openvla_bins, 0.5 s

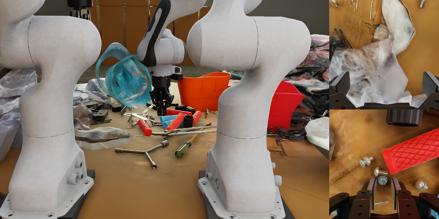R -13 9 1313, 1 96 27, 65 20 -73, 20. L -258 -209 995, -1 95 31, -3 31 -95, 85. Camera 408, 0 -96 -29

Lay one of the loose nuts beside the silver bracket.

128 127 128 128 128 128 59 128 128 128 128 128 128 255
